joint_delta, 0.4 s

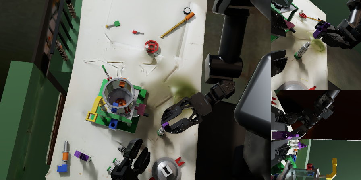R joints 140 -129 -62 -111 -14 -35 -54, 245 2 130, 71 71 -2, 71 -71 2, 18. L joints -53 50 -88 -68 -2 -66 -28, 305 87 80, -23 -88 -42, -60 47 -65, 30. Camera 304 198 1105, 8 -29 -96, -97 -26 0

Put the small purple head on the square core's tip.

R518471492545501473489487 L500500500500500500500501
